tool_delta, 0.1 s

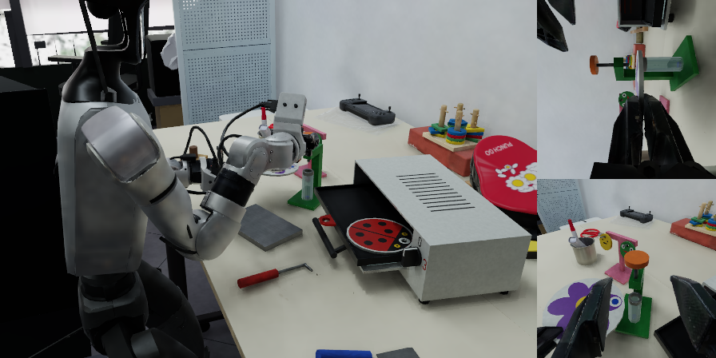R 64 334 914, 30 17 94, 95 0 -30, 49. L -33 418 945, 97 7 22, -7 100 -1, 4. Camera 510, 0 42 91, 100 0 0

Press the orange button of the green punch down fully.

R500500500500500500501 L500500501500500500496
